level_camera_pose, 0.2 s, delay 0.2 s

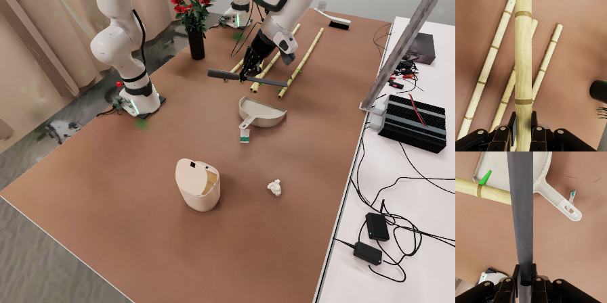R 45 496 733, -46 88 5, 11 12 -99, 17. L 199 519 1245, -40 92 4, -91 -40 11, 21. Camera 770, -2 79 61, 100 3 0
R511624433454588505511512401017 L550630561460592504409460511021

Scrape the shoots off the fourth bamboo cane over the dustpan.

R518621448453588507511514402000 L549631563485599498402485514000
